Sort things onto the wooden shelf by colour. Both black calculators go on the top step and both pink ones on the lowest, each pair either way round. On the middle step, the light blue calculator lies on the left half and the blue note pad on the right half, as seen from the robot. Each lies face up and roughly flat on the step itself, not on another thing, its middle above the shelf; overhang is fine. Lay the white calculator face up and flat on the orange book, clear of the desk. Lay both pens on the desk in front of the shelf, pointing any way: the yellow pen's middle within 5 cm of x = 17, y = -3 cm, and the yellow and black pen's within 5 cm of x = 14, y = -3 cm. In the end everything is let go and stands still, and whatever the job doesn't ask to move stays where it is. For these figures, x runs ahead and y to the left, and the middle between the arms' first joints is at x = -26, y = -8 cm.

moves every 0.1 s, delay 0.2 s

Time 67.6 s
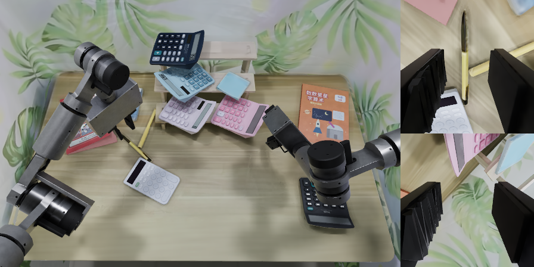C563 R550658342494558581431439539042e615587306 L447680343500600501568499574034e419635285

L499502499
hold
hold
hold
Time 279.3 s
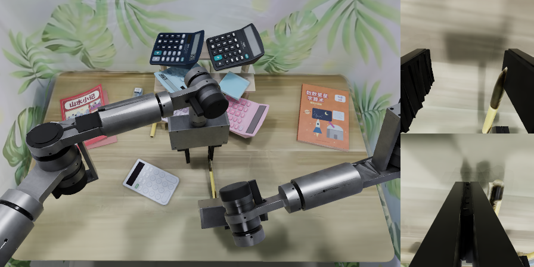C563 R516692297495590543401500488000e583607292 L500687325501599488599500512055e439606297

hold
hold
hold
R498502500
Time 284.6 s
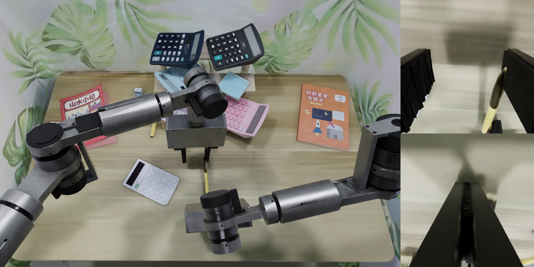C563 R510695296499590544400503491000e576613285 L497688325498599487600502506054e438606297

R501499499 L502499500500496500500
R500500500 L501500501500496500500
L501500501500496500500
L501499500500497500500
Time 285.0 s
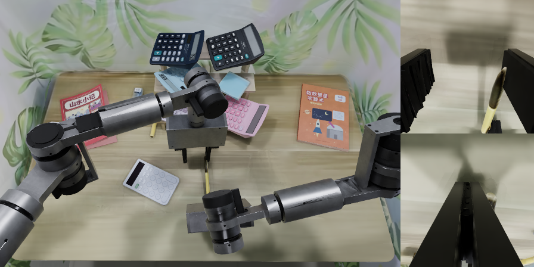C563 R510695296498590544400503491000e577613286 L498688325499599487600502507054e439606297

L501499500500497500500
R498499499 L501500500500496500500
R498499499 L501499500500497500500
L502499500500497500500
R499500499 L502500500500497500500
L501500500500497500500
R498499499 L501499500500497500500
R498499498 L501499500500496500500
R504500499 L501499500500496500500
R510500500 L501500501500497500500
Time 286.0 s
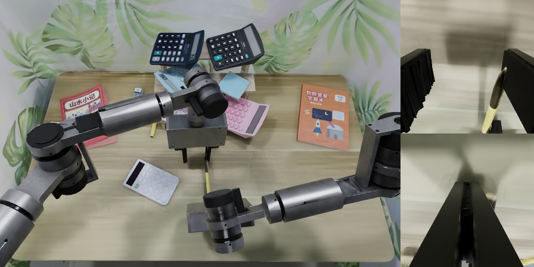C563 R511695296498590544400503491000e577613286 L498688325499599487600502507054e439606297

R512500501 L502500501
R507500500
R504495501
R506490501500499501500
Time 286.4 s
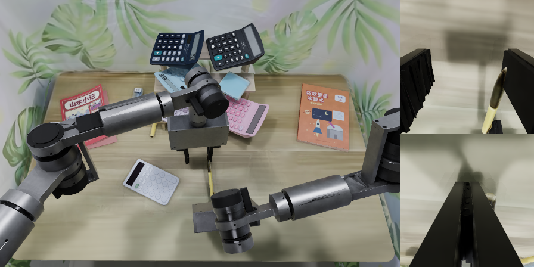C563 R513694296497590544401501489000e580612288 L499687325501599487599501510054e439606297

R506488501
R505490502
R501490503500500500536 L499499500
R499488505499500500536 L499498501
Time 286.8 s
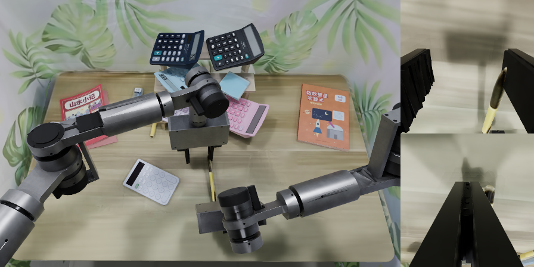C563 R515690295495590543401500487000e583611290 L500687325501599487599500511055e439606297

R498487505500500501514 L500498501501499500500
R498487506 L500498501
R498488505 L500498501
R499493504
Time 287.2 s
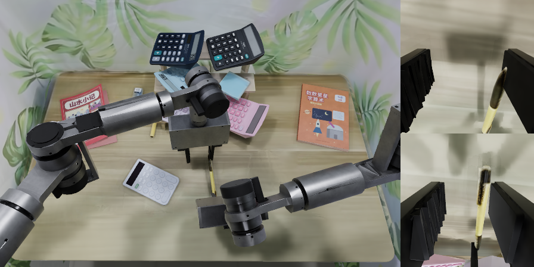C563 R515685297494590543401500488036e583608292 L500687325501599488599500512055e439606297

R497496507 L500499500
R496495510 L499499501
R495494511 L500498501500499500500
R495495512 L500498501
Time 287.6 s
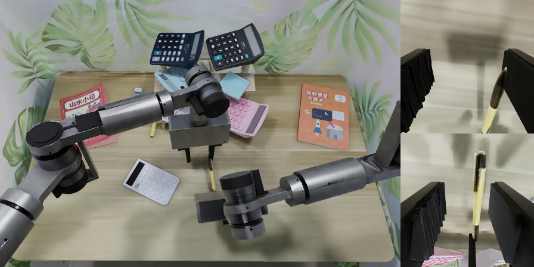C563 R514682299494590543401500488036e583606293 L500686325501599488599500512055e439606298

R496495512 L500498501
R496495511
R497497507 L500499500
R496501504 L499499501
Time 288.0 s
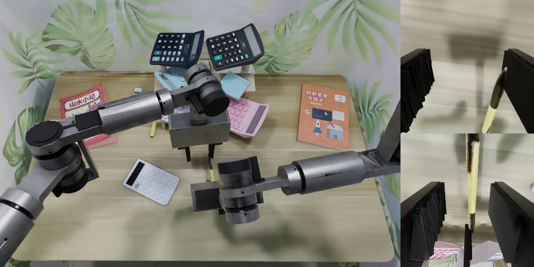C563 R512680304494590543401500488036e583604293 L500686326501599489599500513055e439605298

R494503504 L499498501500499500500
R494503504
R495503503 L500499501
R498504503
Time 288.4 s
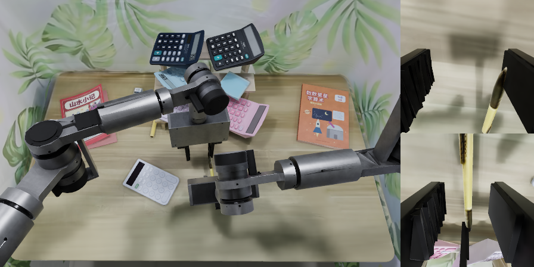C563 R510680307494590543401500488036e582604293 L500685326501599488599500514055e439605298

R500505503
R500505502
R500505502
R500504502
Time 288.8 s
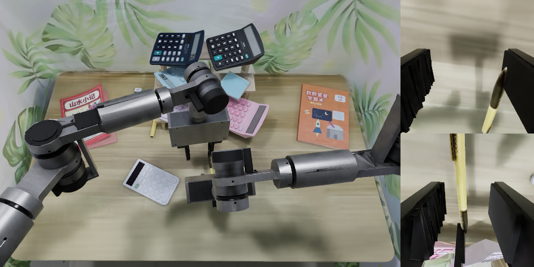C563 R508682308494590543401499488036e581604292 L500685327502599489599500514055e439605298

R500504502
R500504502
R500503501
R500503501
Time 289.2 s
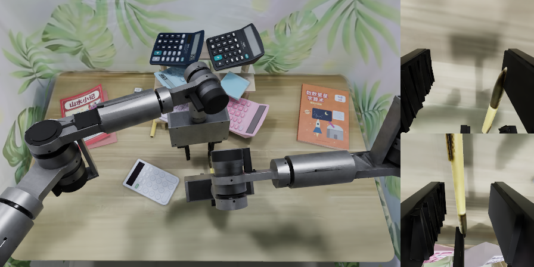C563 R508683309494590543401499488036e581605292 L500685327502599489599500514055e439605298

R500503501
R501503501
R500502501
R500502501
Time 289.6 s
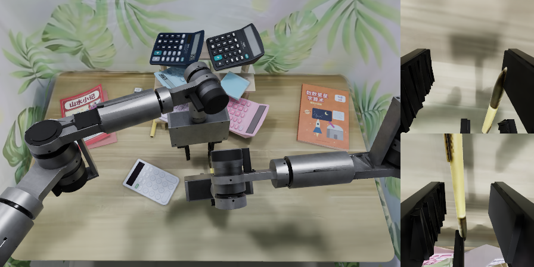C563 R508684310494590543401499488036e581606292 L500685327502599489599500514055e439605298

R500502501
R500502501
R500502501
R500502501
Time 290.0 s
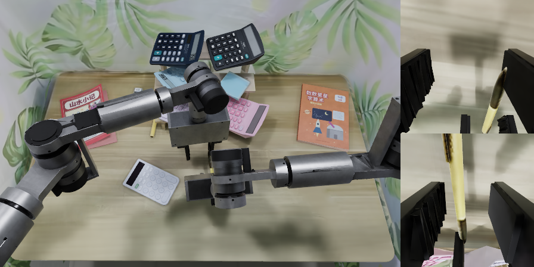C563 R508685310494590543401499488036e581606292 L500685327502599489599500514055e439605298

R501502501
R500502500
R500503501
R500503501
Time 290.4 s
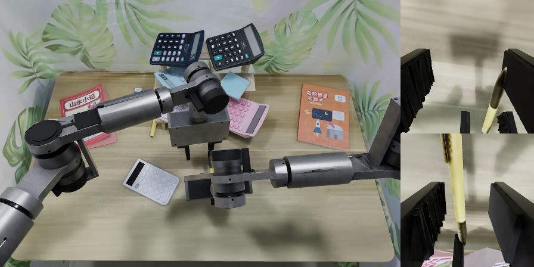C563 R508686311494590543401499488036e581606291 L500685327502599489599500514055e439605298

hold
hold
hold
hold
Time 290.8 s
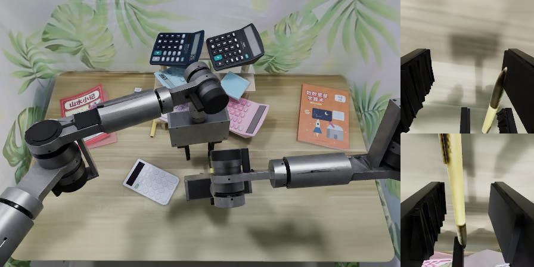C563 R508687311494590543401499488036e581607291 L500685327502599489599500514055e439605298

hold
R501500500500499500488
R502500500499498500488
R502500500
R503500501
R503500501500499500500
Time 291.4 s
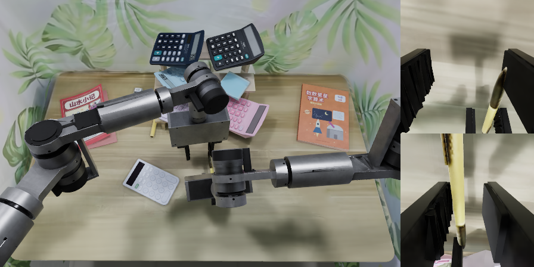C563 R508687311493590543401499486025e582607292 L500685327502599489599500514055e439605298

R503500500
R502500500500499500475
R500500500500499500475
R500500500500500500492
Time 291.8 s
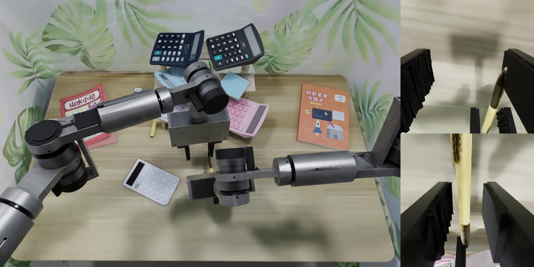C563 R509687311493590542401499486017e583607292 L500685327501599488599500514055e439605298

R500500500500500500492
R500500500500500500492
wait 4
R501500499500498500492
R503500496
R504500496500498500492
R503500496500496500492
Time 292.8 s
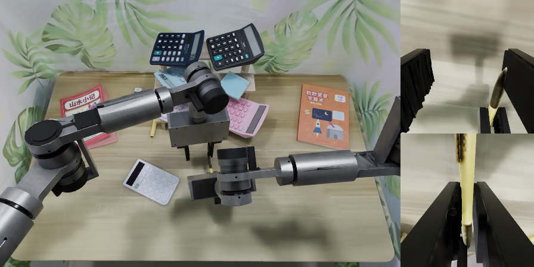C563 R509687311492590542401499485009e584607293 L500685326501599488599500515055e439605298

R503500495500496499492
R503500495500497499492
R502501497500497500492
R502501497500496499492
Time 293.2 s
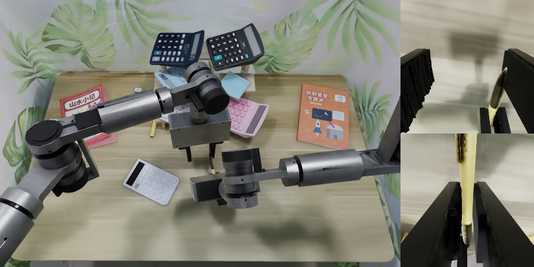C563 R511686310491590543402498483009e586607294 L501685325503599487599500516055e439605298

R503500495500496499492
R502500496500496499492
R502501496500496499492
R502501495500496499492
